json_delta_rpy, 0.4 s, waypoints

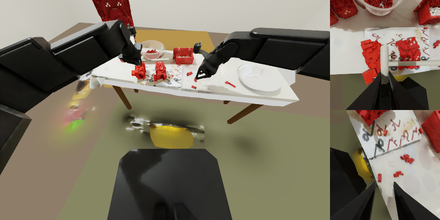R 612 -152 78, 21 34 -92, 87 -49 2, 39. L 666 156 105, 39 -21 -90, -16 -97 15, 14. Base. Camera 219 27 397, 50 -1 -87, 0 -100 1

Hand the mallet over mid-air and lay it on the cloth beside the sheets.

{"right": {"position": {"x": -9.4, "y": 10.1, "z": -24.9}, "rotation": {"roll": 1.9, "pitch": -0.4, "yaw": -1.9}}, "left": {"position": {"x": 31.0, "y": 130.2, "z": -1.8}, "rotation": {"roll": 4.0, "pitch": -0.2, "yaw": -0.6}, "grip": 0.00}}
